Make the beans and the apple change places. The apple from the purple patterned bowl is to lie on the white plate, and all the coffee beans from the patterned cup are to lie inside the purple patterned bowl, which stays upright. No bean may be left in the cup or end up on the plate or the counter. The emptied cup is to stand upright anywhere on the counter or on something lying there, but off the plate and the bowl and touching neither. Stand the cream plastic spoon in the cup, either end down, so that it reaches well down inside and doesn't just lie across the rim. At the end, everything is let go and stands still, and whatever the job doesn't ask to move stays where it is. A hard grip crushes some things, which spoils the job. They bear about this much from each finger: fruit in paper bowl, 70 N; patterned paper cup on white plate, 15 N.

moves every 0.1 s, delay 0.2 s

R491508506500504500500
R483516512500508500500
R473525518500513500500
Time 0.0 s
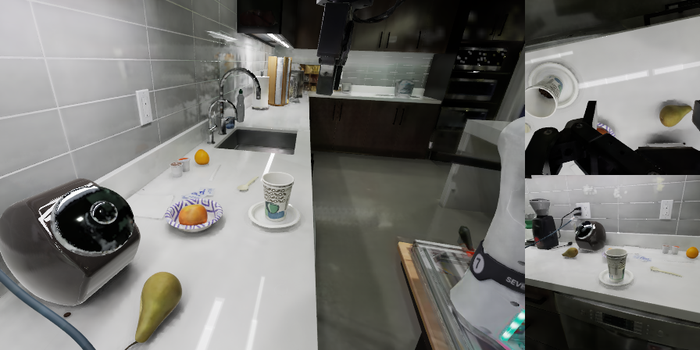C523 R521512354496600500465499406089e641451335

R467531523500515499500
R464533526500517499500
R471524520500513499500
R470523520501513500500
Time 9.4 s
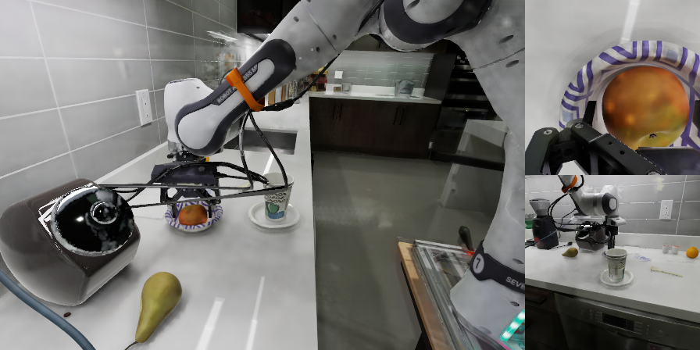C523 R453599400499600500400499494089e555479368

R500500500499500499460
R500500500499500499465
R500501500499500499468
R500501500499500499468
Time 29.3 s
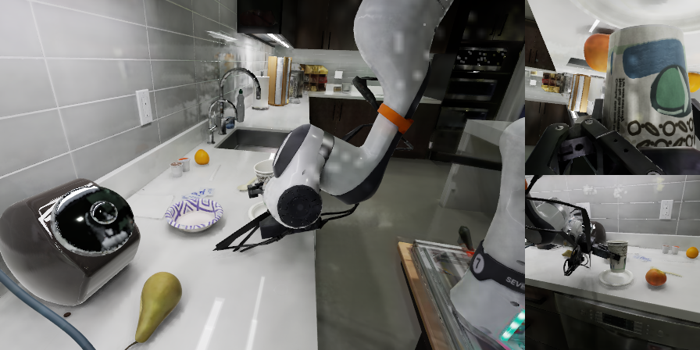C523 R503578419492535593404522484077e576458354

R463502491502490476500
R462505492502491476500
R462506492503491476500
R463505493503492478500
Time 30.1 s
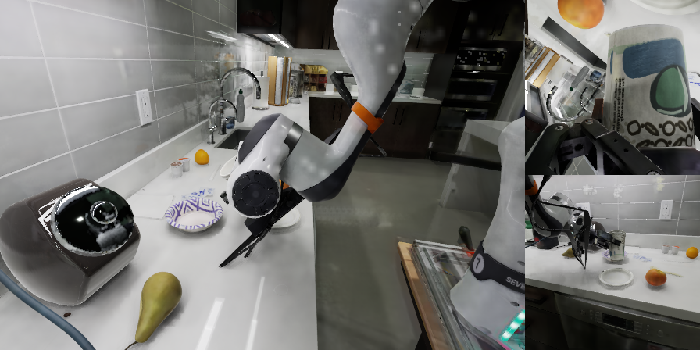C523 R485575415491537592426560469077e571461354

R483502496504497490500
R485502496504498492500
R487503496504498492500
R488503496503499493500
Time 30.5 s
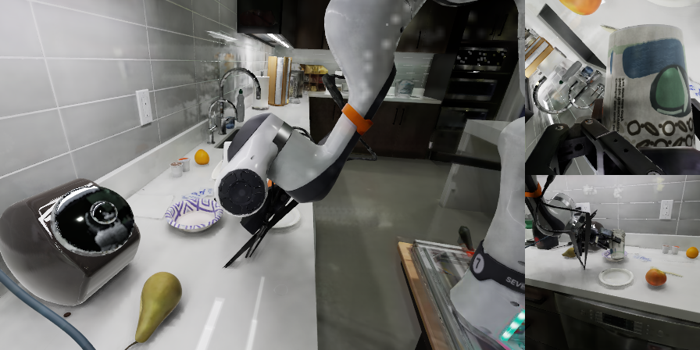C523 R481575415491538592434567466077e568463354

R488503496503499493500
R490502497503499494500
R493502497503500496500
R495503497503500498500
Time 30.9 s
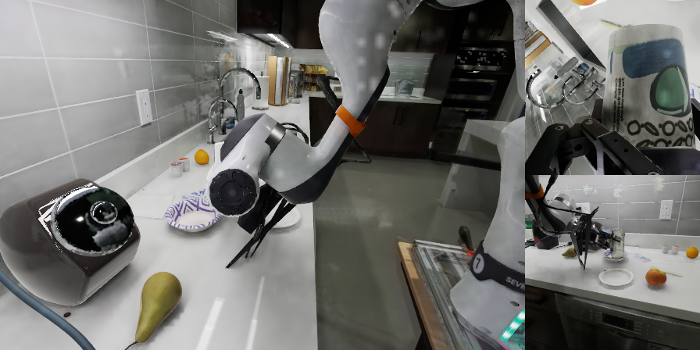C523 R478575414491538592440571465077e567464354

R497503497503501499500
R498502497503501499500
R498502497503501499500
R498502497
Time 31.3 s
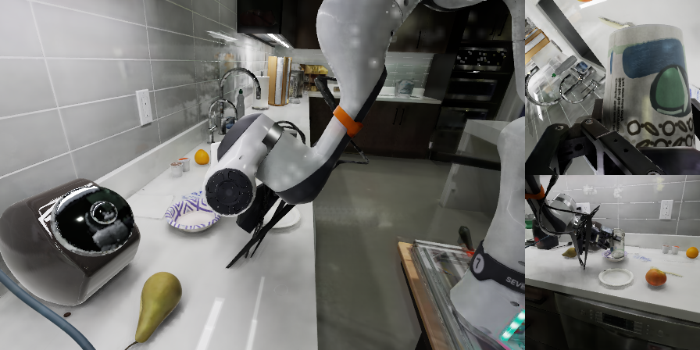C523 R478575414492538592441573465077e566465354

R498502498
hold
hold
hold
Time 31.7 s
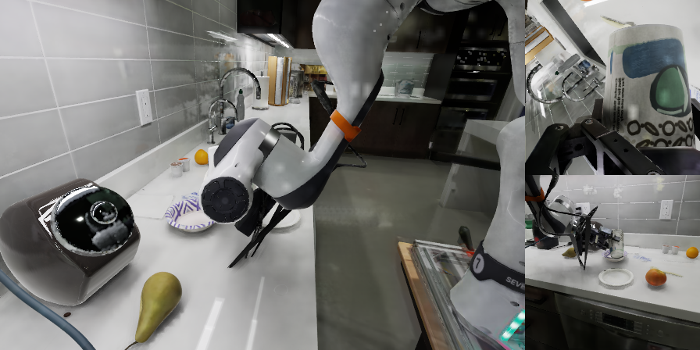C523 R477576413493536593441574467077e565466354

hold
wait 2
R500501502501497493500
R499502504501494485500
R498503505502491478500
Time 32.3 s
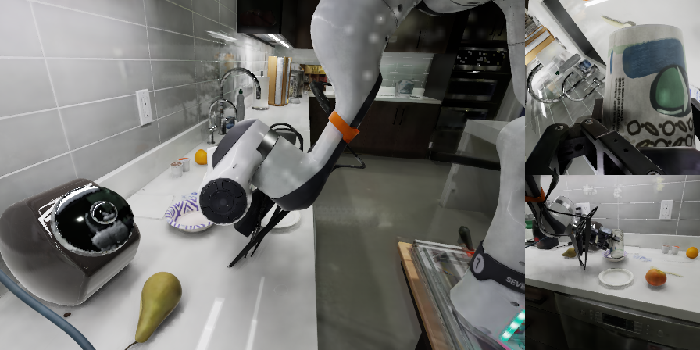C523 R477576414493536593442575467077e564466354

R496504506502490475500
R493505507502490474500
R491506507502489473500
R489507507502489473500
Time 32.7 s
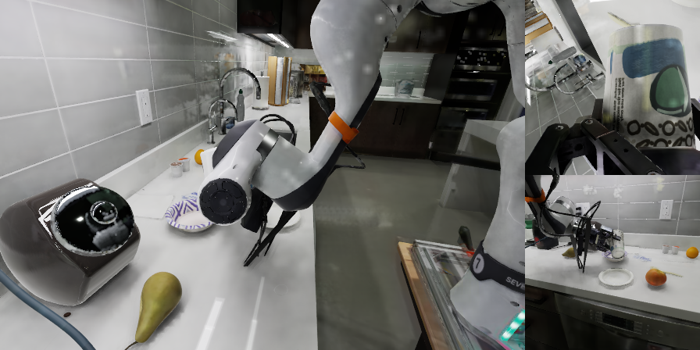C523 R477576414494536593463586465077e564467354

R488507507502489473500
R486507506502489473500
R484507506502488473500
R483507505502488473500
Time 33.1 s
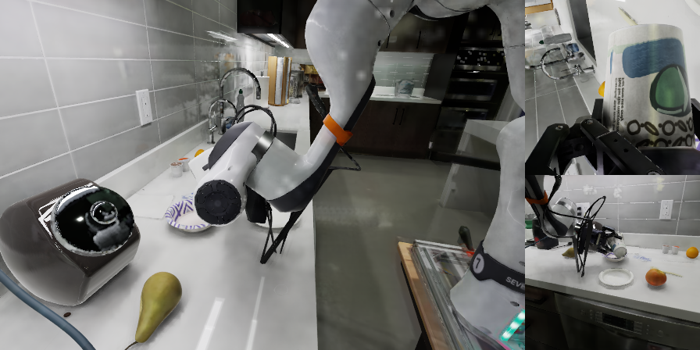C523 R475578415494535593492593464077e562468354

R483507505502488473500
R482506505502489474500
R482505504502489476500
R483505504502490477500
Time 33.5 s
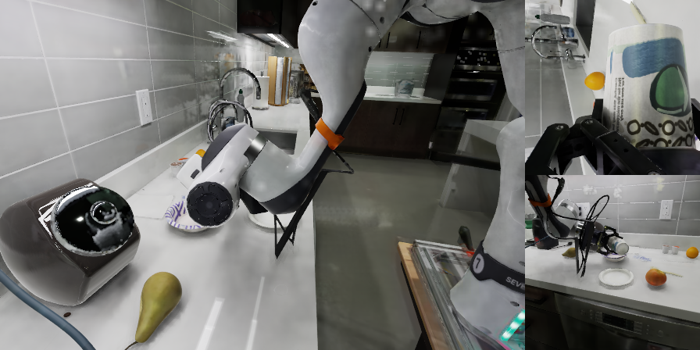C523 R472579416495535593521592466077e560470355

R483505503502490478500
R483505502502491479500
R483504502502491479500
R484504501502491480500
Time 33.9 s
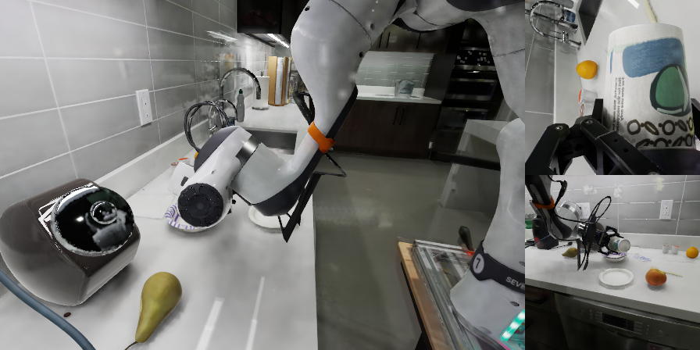C523 R468580416495535593544585471077e558473355

R484504500502492481500
R487503500501493485500
R487503499501494485500
R488503499501494485500
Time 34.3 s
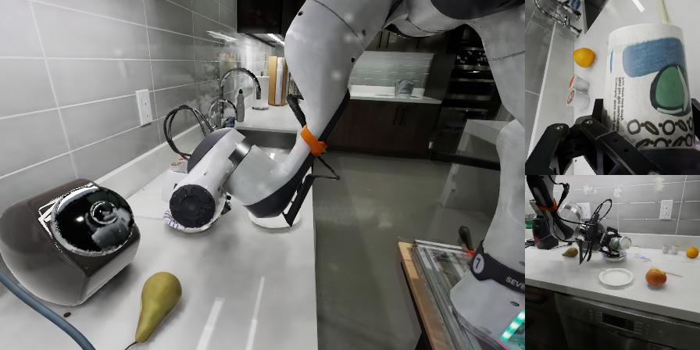C523 R465581416494535593562575476077e556475356

R489503499501494487500
R491503499501496491500
R494503499501498495500
R496502500
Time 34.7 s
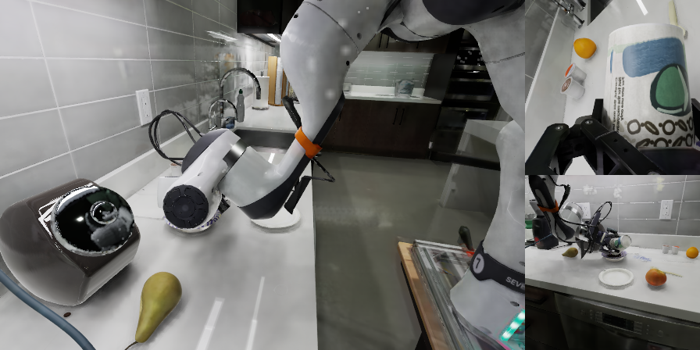C523 R462581416494535593572566480077e555476356

R497501500
R497501500
R497501500
R498501500
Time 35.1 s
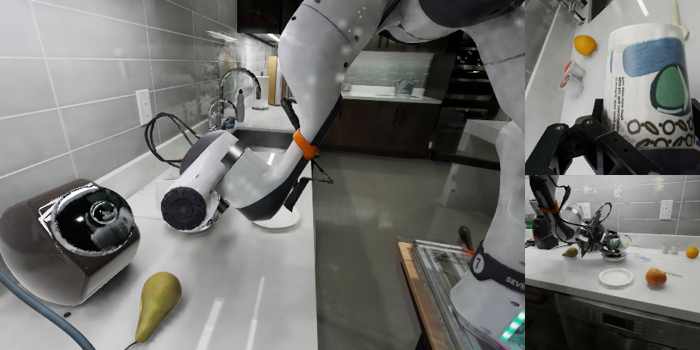C523 R462582416494535593574565480077e554477356

hold
hold
hold
hold
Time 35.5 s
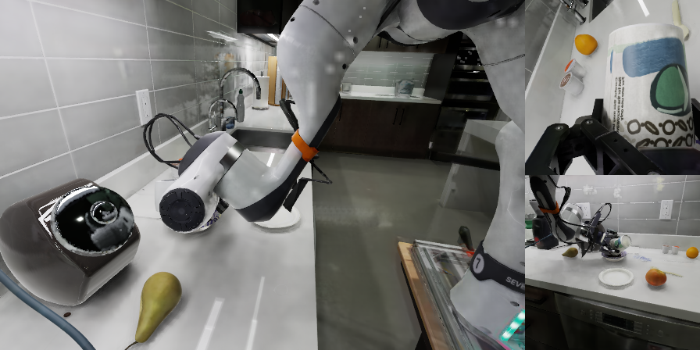C523 R461582416494535594574565481077e554477355

hold
R507485493499503508500
R513471485498505516500
R513472486497512534500
R513477488496517548500
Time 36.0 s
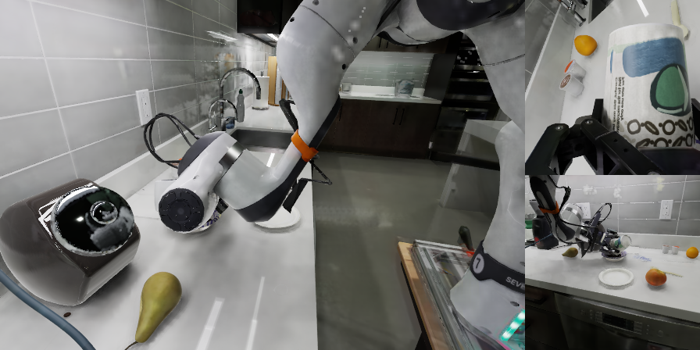C523 R461581415495535594570568479077e554476355

R514486493495521561500
R513493496495523566500
R512496498496518551500
R511496498496519554500
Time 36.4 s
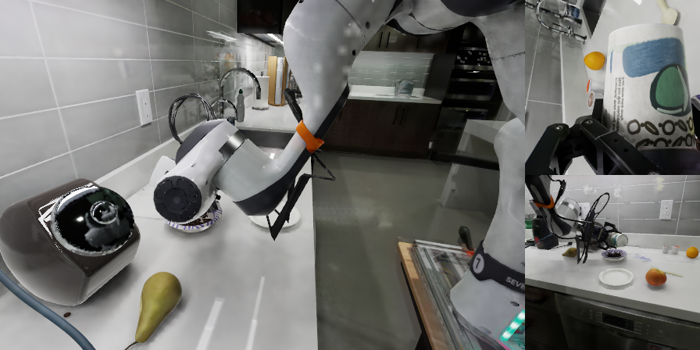C523 R462576413494535593521592466077e556474353

R510495498496520558500
R510495498497516548500
R516493492497513537500
R521491485498510530500
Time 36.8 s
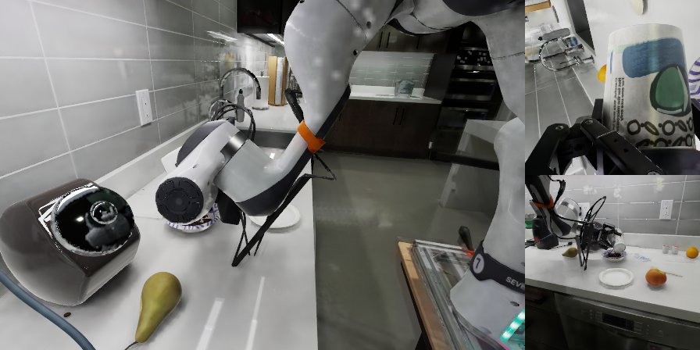C523 R462576413494536593465587464077e557473353

R526488480498509527500
R530487476498508526500
R532488475498508526500
R533490476498508525500
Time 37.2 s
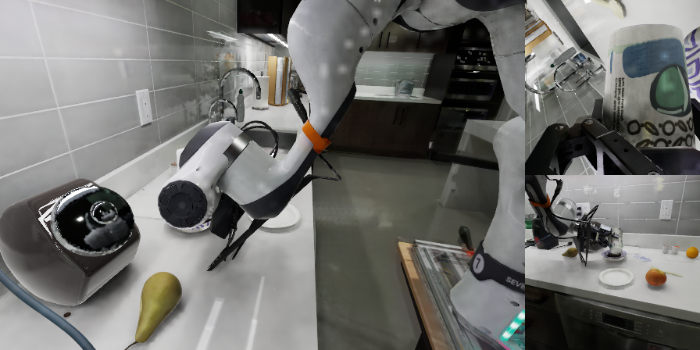C523 R465575409493535593439573468077e558471351

R533493476498508525500
R532496477498508525500
R531499478498508525500
R531501478498508525500
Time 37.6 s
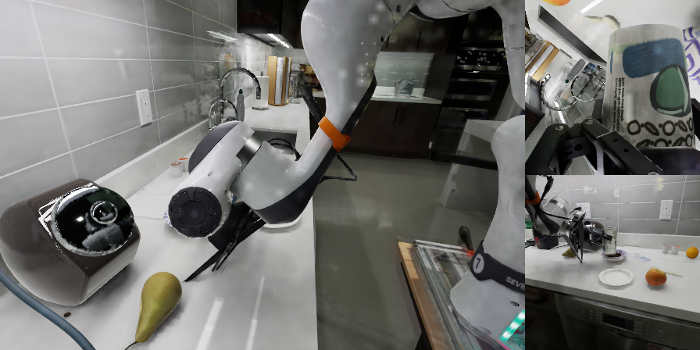C523 R471575402493535593421555473077e561468348

R530504479498508525500
R530506479498508525500
R529508480498508525500
R529508480498508526500
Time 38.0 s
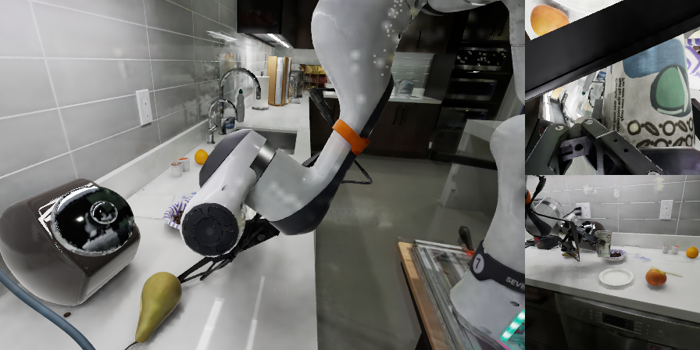C523 R477577396493535593408533480077e562467346

R525511484499507522500
R520513488499505518500
R516514492499504514500
R512512495499503510500
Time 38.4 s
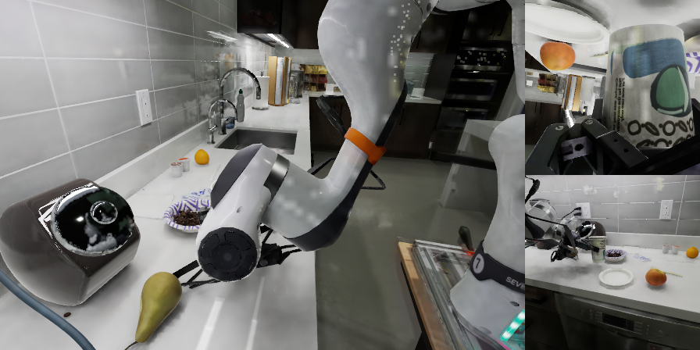C523 R482582391492535593402512487077e562467345

R509512497500502507500
R507511498500501505500
R506511498500501504500
R505511498500500504500
